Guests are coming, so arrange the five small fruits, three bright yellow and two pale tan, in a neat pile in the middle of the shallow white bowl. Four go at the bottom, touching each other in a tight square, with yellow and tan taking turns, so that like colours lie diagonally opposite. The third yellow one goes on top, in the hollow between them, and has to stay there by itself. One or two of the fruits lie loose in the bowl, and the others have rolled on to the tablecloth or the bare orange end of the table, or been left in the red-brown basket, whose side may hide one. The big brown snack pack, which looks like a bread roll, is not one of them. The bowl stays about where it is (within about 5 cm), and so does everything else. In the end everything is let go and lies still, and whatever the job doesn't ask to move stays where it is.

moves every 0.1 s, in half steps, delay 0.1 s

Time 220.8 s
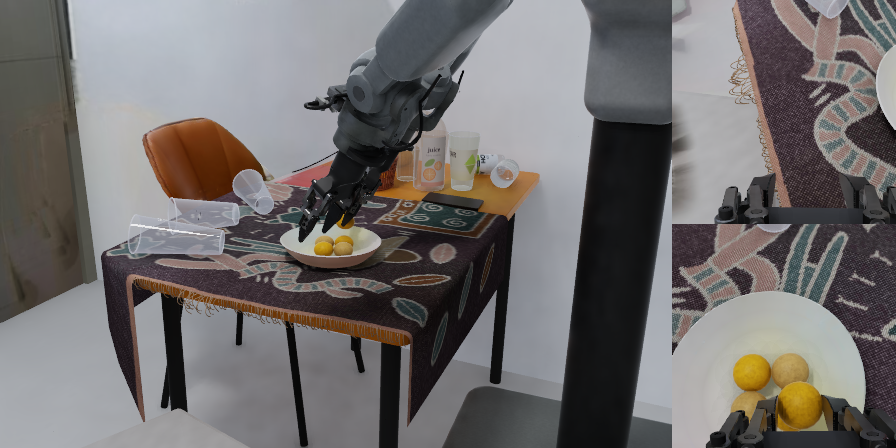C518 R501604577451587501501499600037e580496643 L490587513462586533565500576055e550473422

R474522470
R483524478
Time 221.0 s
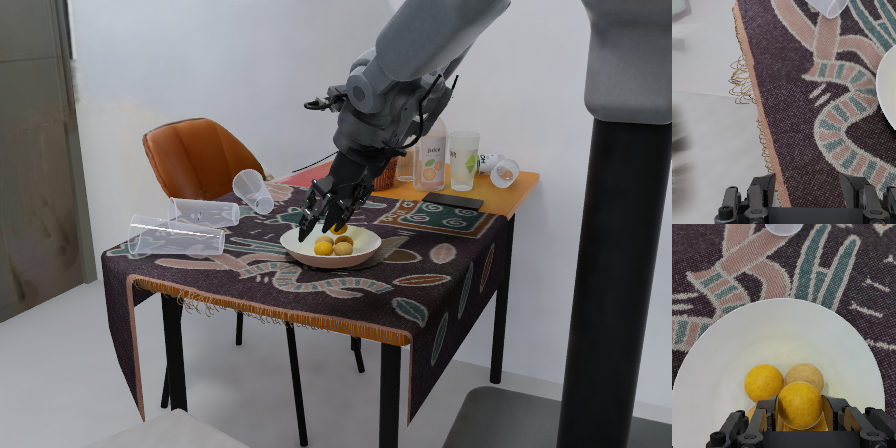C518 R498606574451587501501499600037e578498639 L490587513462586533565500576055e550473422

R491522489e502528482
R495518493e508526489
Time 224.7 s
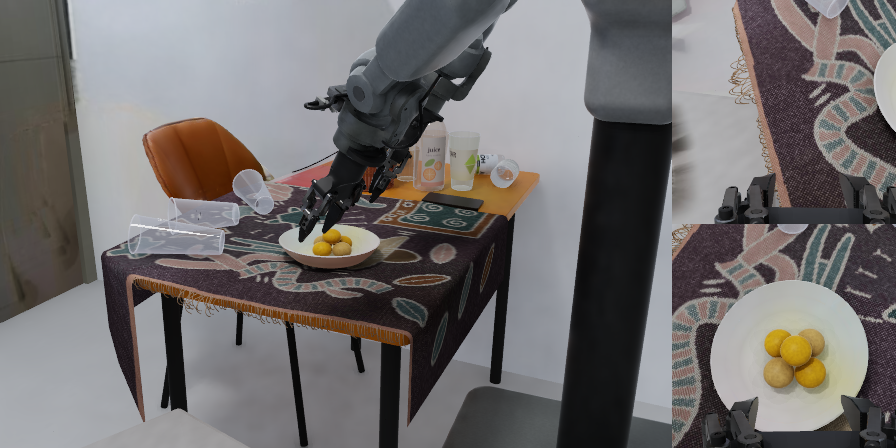C518 R515589571452588501501500600069e585495648 L490587513462586533565500576055e550473422

done
